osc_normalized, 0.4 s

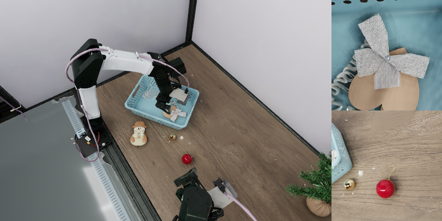R 189 -173 241, 69 40 -60, 10 -88 -46, 94. L 347 183 82, 15 -29 -94, -87 -49 1, 93. Camera 29 -214 832, 31 44 -84, 82 -57 0

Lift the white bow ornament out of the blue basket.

[0.000, 0.000, 0.000, 0.000, 0.000, 0.000, -1.00, 0.020, -0.039, -0.160, 0.000, -0.004, -0.002, -1.00]
